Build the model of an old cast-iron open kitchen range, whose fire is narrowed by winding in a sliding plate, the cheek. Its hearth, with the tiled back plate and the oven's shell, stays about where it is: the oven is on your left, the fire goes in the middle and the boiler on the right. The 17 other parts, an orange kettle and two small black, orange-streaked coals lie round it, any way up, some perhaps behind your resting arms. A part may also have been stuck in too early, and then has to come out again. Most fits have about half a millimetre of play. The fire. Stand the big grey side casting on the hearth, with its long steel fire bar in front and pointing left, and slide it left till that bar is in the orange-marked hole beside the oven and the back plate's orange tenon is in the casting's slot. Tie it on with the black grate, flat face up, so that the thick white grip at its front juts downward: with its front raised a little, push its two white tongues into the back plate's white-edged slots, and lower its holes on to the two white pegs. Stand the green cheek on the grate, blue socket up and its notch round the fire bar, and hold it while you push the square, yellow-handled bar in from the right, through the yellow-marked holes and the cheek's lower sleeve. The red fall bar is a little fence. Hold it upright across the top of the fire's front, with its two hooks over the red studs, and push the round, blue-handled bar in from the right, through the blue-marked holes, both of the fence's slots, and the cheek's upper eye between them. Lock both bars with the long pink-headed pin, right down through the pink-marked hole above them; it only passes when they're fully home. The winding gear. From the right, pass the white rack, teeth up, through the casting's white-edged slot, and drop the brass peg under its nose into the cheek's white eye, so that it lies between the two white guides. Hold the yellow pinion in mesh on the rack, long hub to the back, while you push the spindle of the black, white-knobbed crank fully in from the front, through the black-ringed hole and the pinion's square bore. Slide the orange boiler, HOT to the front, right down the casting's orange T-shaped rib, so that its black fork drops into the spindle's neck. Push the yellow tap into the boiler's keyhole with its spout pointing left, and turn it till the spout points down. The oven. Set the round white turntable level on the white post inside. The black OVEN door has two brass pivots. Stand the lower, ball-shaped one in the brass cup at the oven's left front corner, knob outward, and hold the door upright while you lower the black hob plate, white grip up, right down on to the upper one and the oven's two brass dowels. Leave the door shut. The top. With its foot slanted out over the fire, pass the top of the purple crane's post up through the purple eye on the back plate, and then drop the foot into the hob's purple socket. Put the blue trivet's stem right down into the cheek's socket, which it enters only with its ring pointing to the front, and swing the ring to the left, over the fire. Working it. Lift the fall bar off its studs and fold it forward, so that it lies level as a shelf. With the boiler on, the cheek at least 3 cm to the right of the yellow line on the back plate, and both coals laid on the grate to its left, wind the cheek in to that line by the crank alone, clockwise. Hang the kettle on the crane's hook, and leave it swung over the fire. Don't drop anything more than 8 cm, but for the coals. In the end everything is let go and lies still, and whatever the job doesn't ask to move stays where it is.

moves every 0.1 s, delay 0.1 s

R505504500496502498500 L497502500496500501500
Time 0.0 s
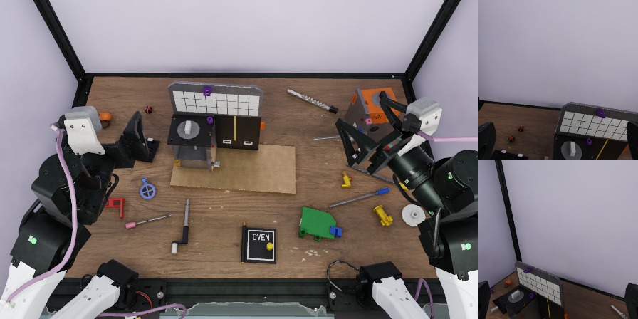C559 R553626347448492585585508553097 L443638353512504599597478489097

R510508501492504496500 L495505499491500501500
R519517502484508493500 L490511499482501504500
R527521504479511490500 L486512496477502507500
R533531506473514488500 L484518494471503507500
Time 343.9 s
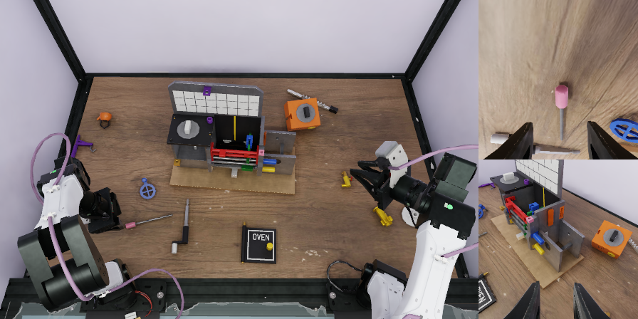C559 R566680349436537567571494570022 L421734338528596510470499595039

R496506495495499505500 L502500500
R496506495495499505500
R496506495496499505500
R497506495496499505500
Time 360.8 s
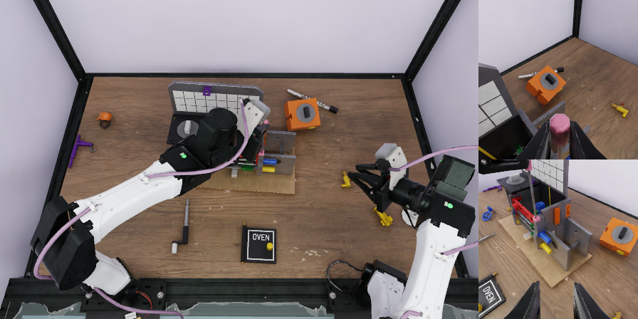C559 R565681348433537565570500572022 L517677375568535564569498428013

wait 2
L500502500
L501505500
L501508500499500500490
L501510500
L502510500499500501490
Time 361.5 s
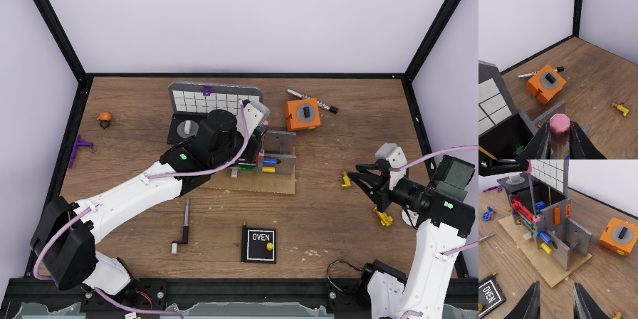C559 R565681348433537565570500572022 L517678375568535564569498428013

L502511500
L502512500
L502513500498500502490
L502514500
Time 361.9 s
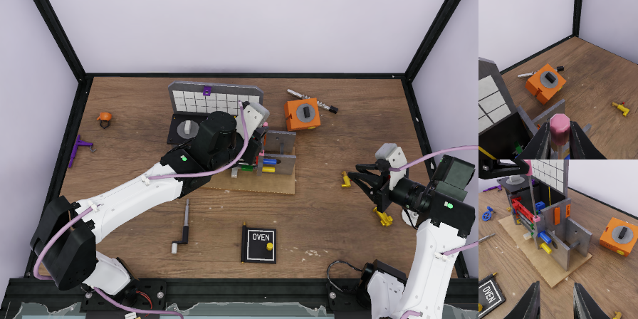C559 R565681348433537565570500572022 L517679375568535564569498428013

L502516500
L502517500
L502519500498500502490
L502520501498500502490
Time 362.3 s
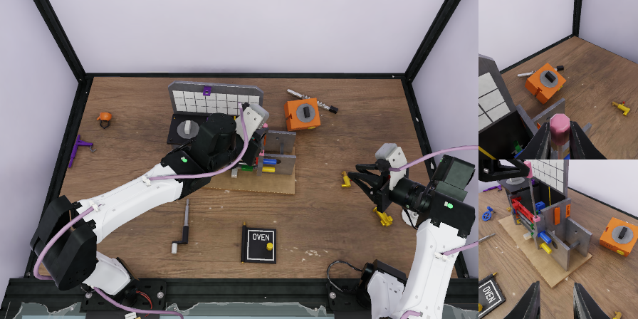C559 R565681348433537565570500572022 L517680375568534564569498428013

L502520501498500502490
L502520501497500502490
L503521500497500502490
L503521500497500503490
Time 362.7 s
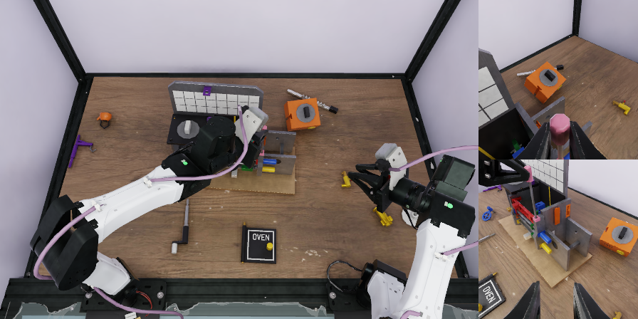C559 R565681348433537565570500572022 L516682375569534564569498428013

L503523500497500503490
L502524501497500503490
L502524502497500503490
L502525501496500503490
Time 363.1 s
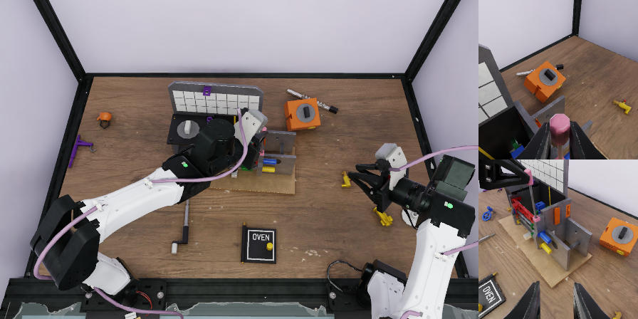C559 R565681348433537565570500572022 L516683375569533565569498428013

L503526501496500503490
L503526500496500503490
L504527501496500503490
L503527501496500503490
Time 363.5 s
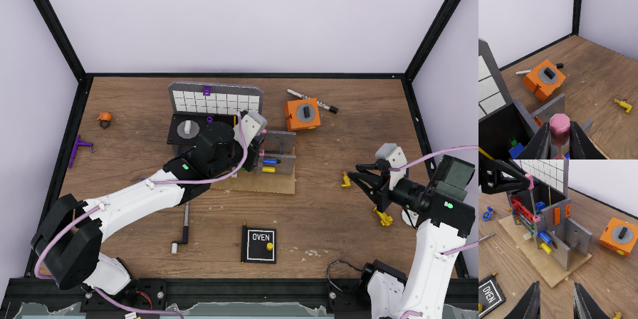C559 R565681348433537565570500572022 L516686375569533565569498428013

L503526501496500503490
L503525501496500503490
L503526500496500503490
L503525500496499503490
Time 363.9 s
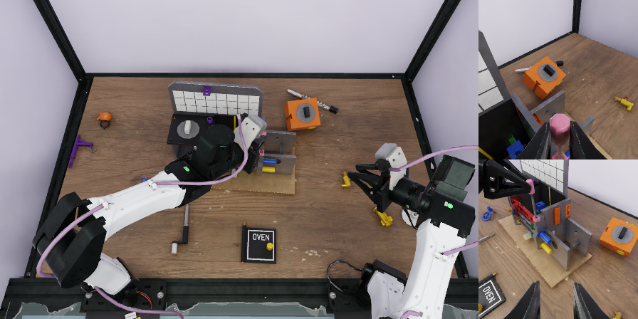C559 R565681348433537565570500572022 L516688375569533564569498427013

L503526500496499503490
L502527501496499503490
L502528501496499503490
L502530501495499503490
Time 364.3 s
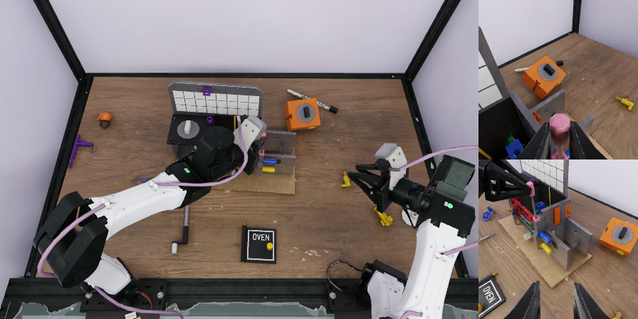C559 R565681348433537565570500572022 L516689375569532565569498427013

L502533501495499504490
L502534501494499504490
L502537501494499505490
L502540501493499505490
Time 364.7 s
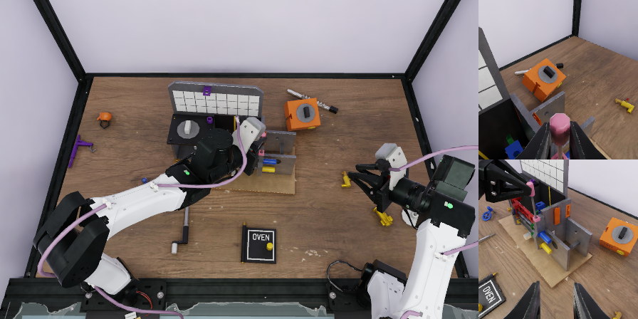C559 R565681348433537565570500572022 L516689375570530565569497427013

L502541501493499506490
L502541501493500506490
L501533500495500504490
L500529499495500504490
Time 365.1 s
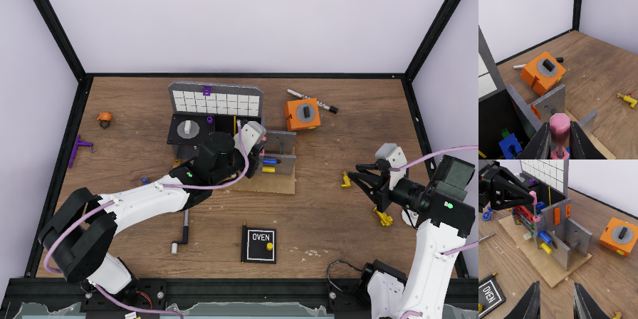C559 R565681348433537565570500572022 L517694375569532565569497428013

L501530499495499504490
L501530499495499504490
L500530499495499504490
L500530499495499504490
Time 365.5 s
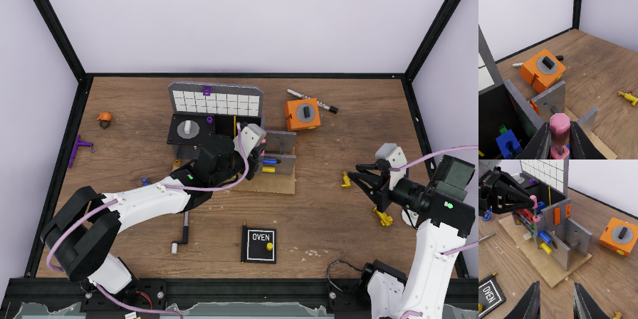C559 R565681348433537565570500572022 L517697375569531565569497428013

L500530499495500504490
L501530499495500504490
L501529499495499504490
L501527500496499504490
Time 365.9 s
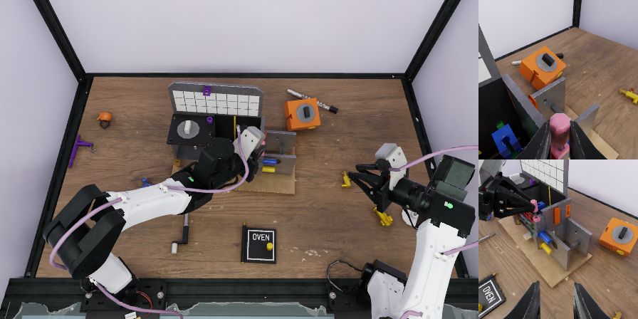C559 R565681348433537565570500572022 L517699375569531565569497428013

L500522501497499503490
L500519502498499503490
L500518502498499503490
L500517502498500503490
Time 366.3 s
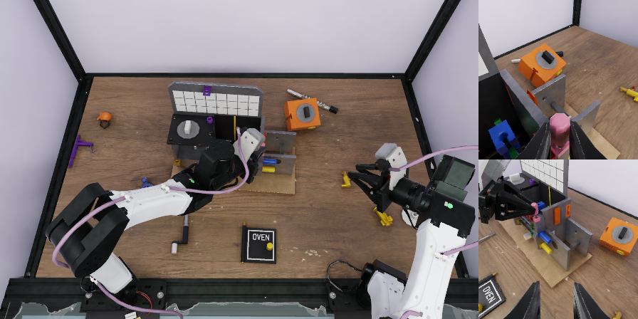C559 R565681348433537565570500572022 L517701375569531565569497427013

L500516502498500503490
L501515501497500503490
L501515501497500503490
L501515501497499503490
L501515501498499503490
L501515501498500503490
L501515501498500503490
L501515501497500503490
L501515501497500503490
L501515501497500503490
L501515501497499503490
L501515501497500503490
L501515501498500503490
L501515501498500503490
L501516501497499503490
L501515501497499503490
L501515501497500503490
L501515501498500503490
L501515501498500503490
L501515501498499503490
L501515501497499503490
L501515501497500503490
L501515501497500503490
L501519499496500504490
L500522499495500505490
L499524499495500506490
L498526498494500509490
L498529497493499512490
L497531497492499514490
L497531497494499512490
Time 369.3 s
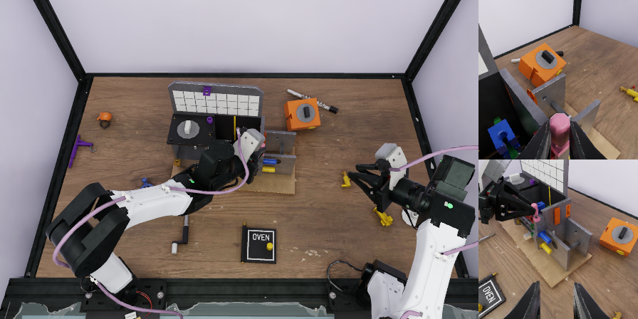C559 R565681348433537565570500572022 L517701375569532565569497427013

L495531498497499510490
L495531498497499507490
L495531498496499505490
L496531498494499504490
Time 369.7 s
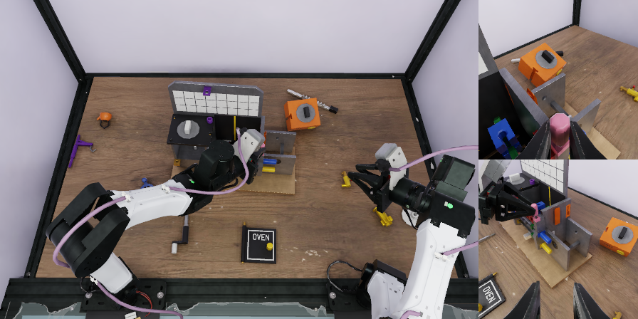C559 R565681348433537565570500572022 L516701375570531565569497427013

L496531498491500504490
L497530498488500506490
L498530497486500508490
L498530497487500510490
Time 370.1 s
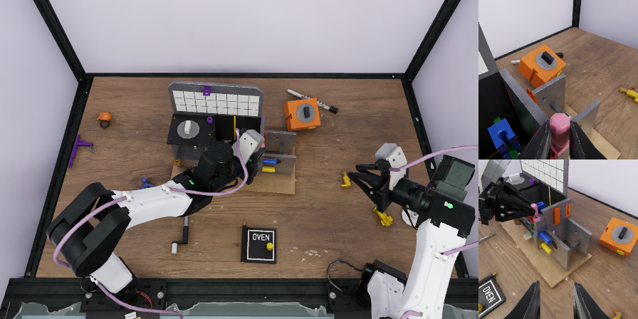C559 R565681348433537565570500572022 L516701375570530565569497427013

L498530497488499513490
L497530496491499510490
L497530496493499508490
L496530497494499508490
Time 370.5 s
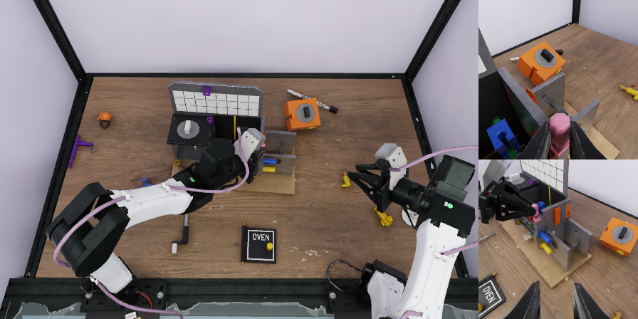C559 R565681348433537565570500572022 L517701375570533564568497427013

L495530497493499508490
L495530497493499508490
L496530497493499508490
L496530497493499508490
L496530497493499508490
L496530497493499508490
L496530497493499508490
L496530497493499508490
L495530497493499508490
L495529497493499507490
L495531498493499508490
L494532497493499508490
L494534497493499511490
L494535496493499514490
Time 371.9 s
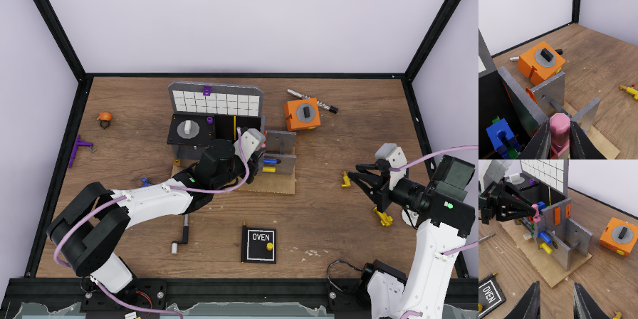C559 R565681348433537565570500572022 L517702375570533564568497427013

L494535497495498512490
L493535497498498511490
L494534497498499507490
L494534497497499505490
L494527497494499503490
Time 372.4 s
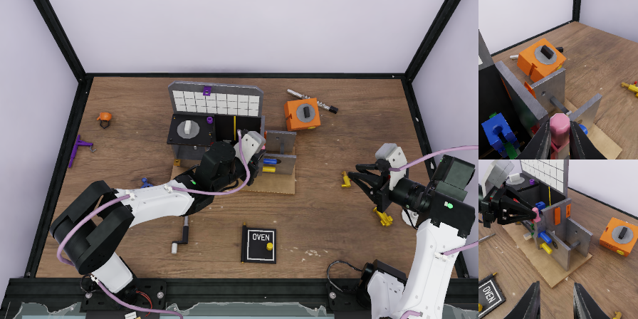C559 R565681348433537565570500572022 L517704375569532564569498427013

L495527497490499503490
L495527497488500505490
L496527496485500507490
L496527496486500510490
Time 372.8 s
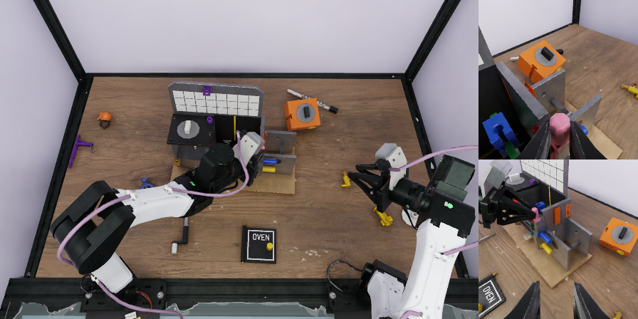C559 R565681348433537565570500572022 L517704375570531565569497427013

L496526496487500513490
L495527495491500510490
L495526495494500507490
L496526495495500506490
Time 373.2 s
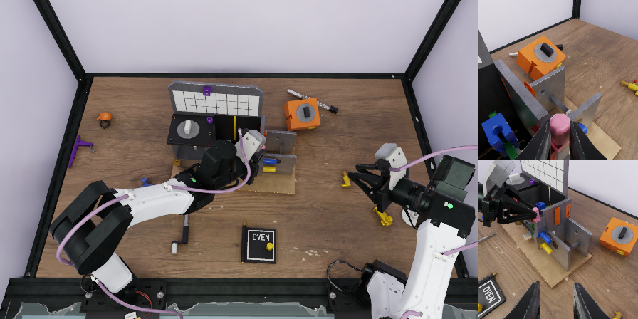C559 R565681348433537565570500572022 L517704375569535564569497427013

L495527495494500506490
L495527495494500507490
L494527495494500507490
L495527495494500507490
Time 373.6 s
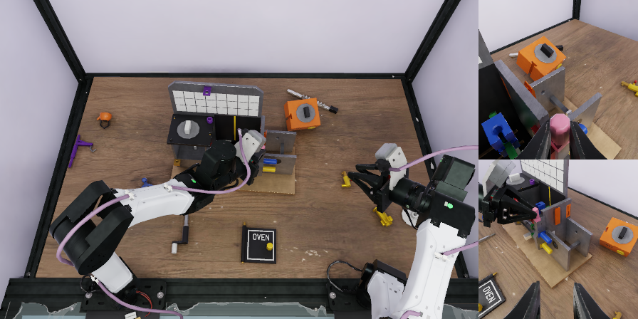C559 R565681348433537565570500572022 L517704375569534564569497427013

L495527495494500507490
L495527495494500507490
L494527495494500507490
L494527496494499507490
R503512511499499499517 L497508498498500503490
R507525521498498498517 L500489500502500500490
R514535542499496496512 L500489501
R520539558500494495500 L500490500
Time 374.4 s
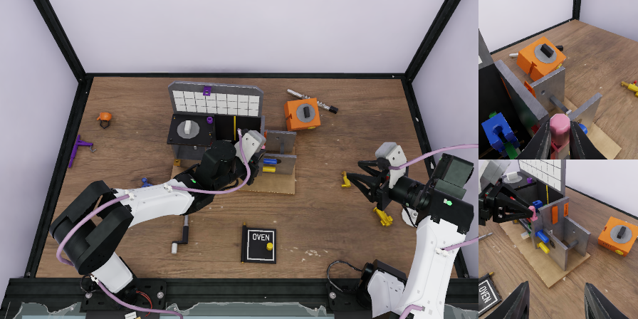C559 R566684351433537564569501572038 L517704375569534564569497427013

R524536570504493492500 L500490501502500500536
R526531575507493491500 L500490501502500500536
R526525575510493490500 L494495496501500501530
R525520574512493490500 L491495491502500500500
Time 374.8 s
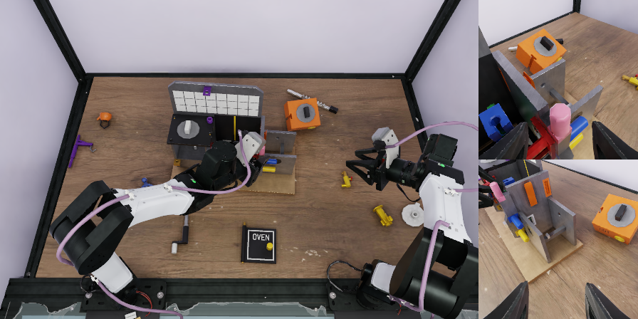C559 R573701370428542556565511576039 L516707375568538563569497428047

R524524573511493491500 L475483477503501498500
R523529571508493493500 L458475464
R522532570506492494500 L440469462501500498500
R521532569504492494500 L435458469503501496500
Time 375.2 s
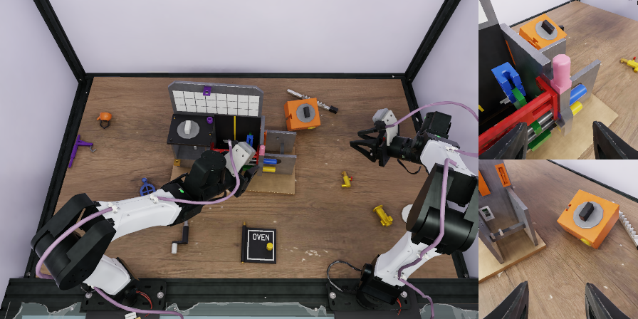C559 R582711391427542553561506579039 L507708367566542562569497428047

R518531565503491494500 L432454479505501496500
R515531559502491495500 L432462478504503498500
R511529550500492496500 L436466475504505499500
R509528544499493497500 L439465473504507500500
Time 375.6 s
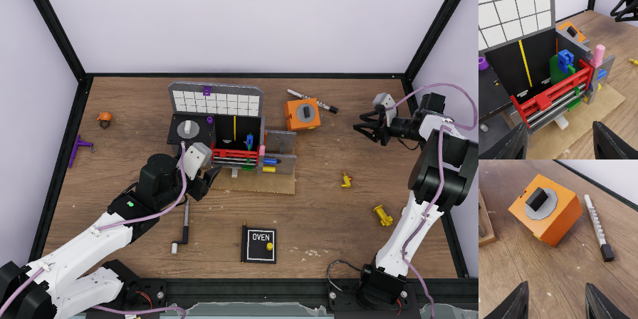C559 R590723414425543550555500583039 L482696361564537567574497432047

R506525537498494497500 L447470472503509501500
R505522533497494497500 L455473471502510501500
R502520528497494498500 L465471473503512500500
R501519524496495498500 L471469473505513500500
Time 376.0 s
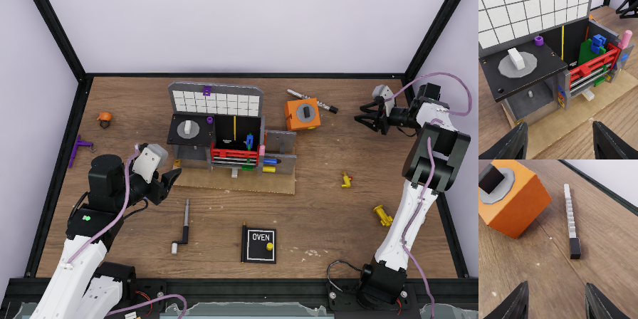C559 R595731428424544547552498586039 L459692357559540570577496437047

R490520521496496498500 L476468475506514500500
R480521519496497499500 L479468476508514500500
R473521513495497499500 L484469478509514500500
R471521510494498500500 L487473480508513499500
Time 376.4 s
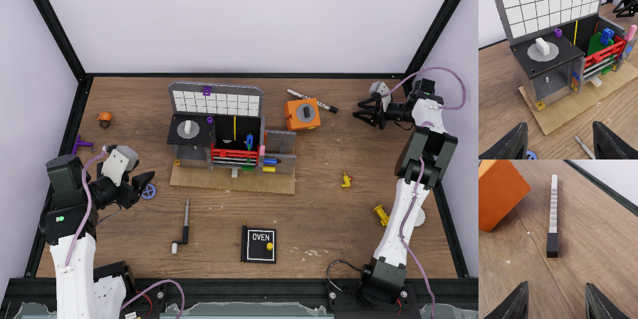C559 R595737435422545544549498587039 L445688353559542569577495437047

R480511508496500500500 L491473482509513499500
R491502508498501500500 L493472484510511500500
R498498506 L496473486511510500500
R499499504 L499474488511509501500
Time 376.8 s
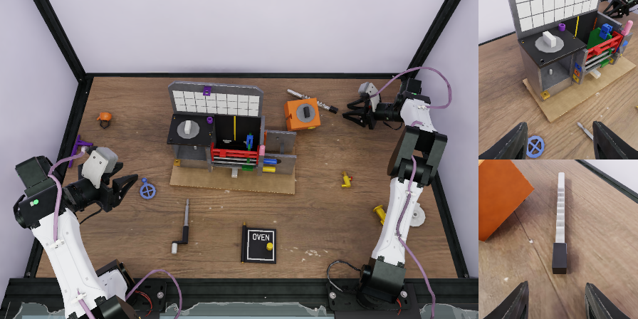C559 R589740437421545541547501588039 L437686349562543565575492434047

R499499504 L502475490511507501500
R499500503 L502475493511506501500
R498500503 L503479496510505501500
R498501502 L503482499509504500500
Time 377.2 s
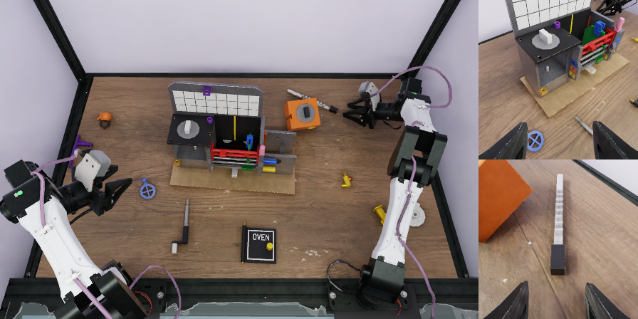C559 R589740437421545542547501588039 L436685347565543563572492431047

R498501503 L504482500509504500500
R498501503 L503481501510503500500
R498501503 L503480502509502500500
R498501502 L502480503510501500500
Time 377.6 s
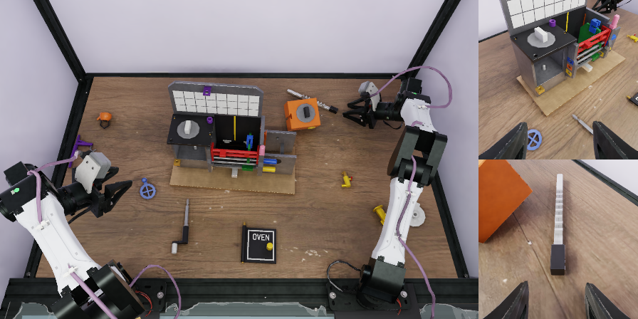C559 R589740437421545542547501588039 L436686346566543561570492429047

R498501503 L502479503510501500500
R498501502 L502479503509501500500
R498501502 L502479503509501500500
R498501502 L502479503509501500500
R498501502 L502479503510501500500
R498501502 L502479503510501500500
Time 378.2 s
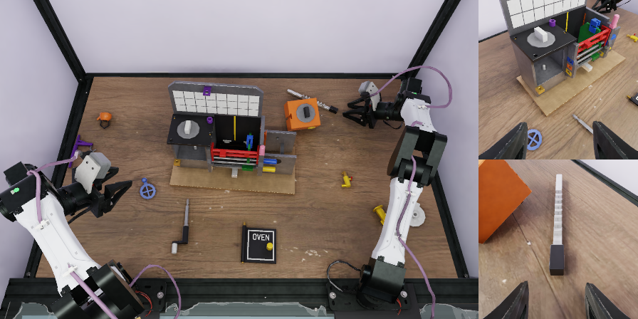C559 R589740437421545542548501588039 L436686346566543561570493429047

R498501502 L502481503509501500500
R498501502 L502484502508501500500
R498501501 L502485502507500500500
R498502501 L502485502507500500500
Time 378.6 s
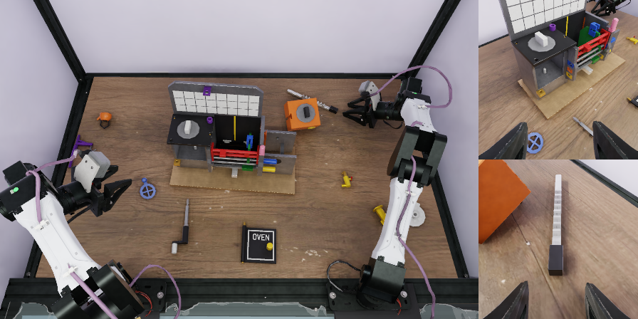C559 R590739438421545542548501588039 L436685346567542562570494429047

R498502500 L502485502507500500500
R498502500 L501485502507500500500
R498502500 L501486503507500500500
R498502500 L501487503506500500500
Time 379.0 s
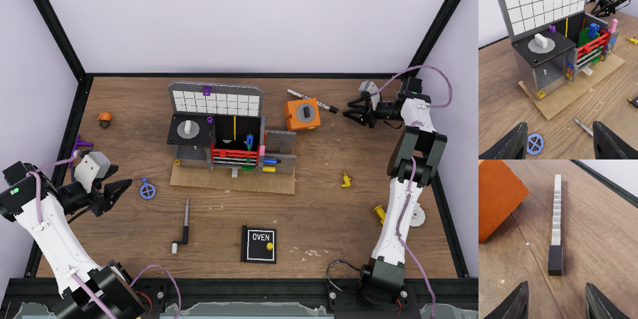C559 R590739438421545542548501588039 L436684346567541562570495429047

R498502500 L500489502505500500500
R497502500 L500489502505500500500
R498502500 L500490502504500500500
R498502500 L500490502504500500500
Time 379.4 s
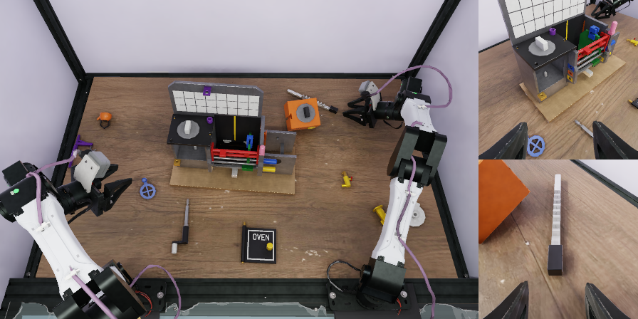C559 R590740438421545542548501588039 L436683346567540563570496428047

R497501500 L500490502504500500500
R497501500 L500491502504500500500
R497501500 L500491502504500500500
R493503502 L500491502504500500500
R489505503500500499500 L500491502504500500500
R483508505501500498500 L500491502504500500500
R479511506 L500492502504500500500
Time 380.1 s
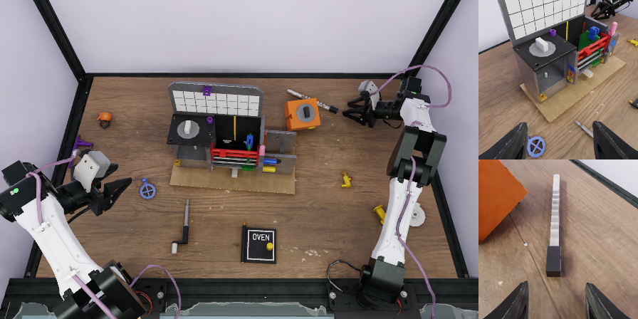C559 R589740438422546542548501588039 L436683346567540563570496428047

R480507506 L500494501
R486498508503499498500 L500496501
R490496507503500498500 L500498501
R493498506
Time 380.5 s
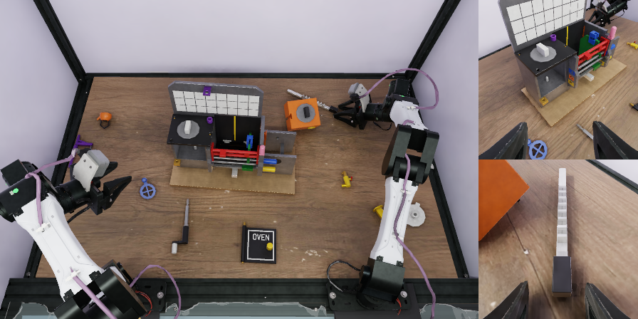C559 R583744440422546541547501588039 L436681347567538564569498428047

R492499506
R491501504
R489502504
R489504503
